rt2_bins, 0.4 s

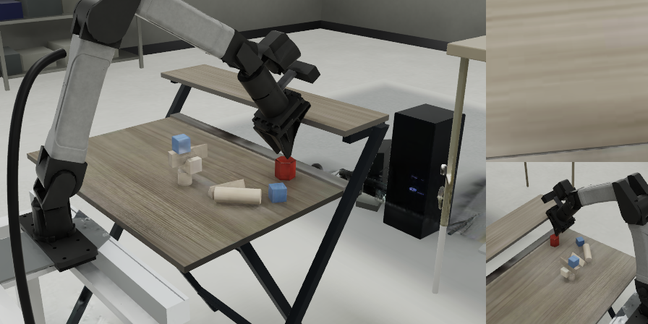R 462 -66 68, 60 -2 -80, -5 -100 -1, 30. Camera -283 -874 502, 58 72 -39, 78 -62 0

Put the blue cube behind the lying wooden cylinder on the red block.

0 83 98 132 128 127 77 41
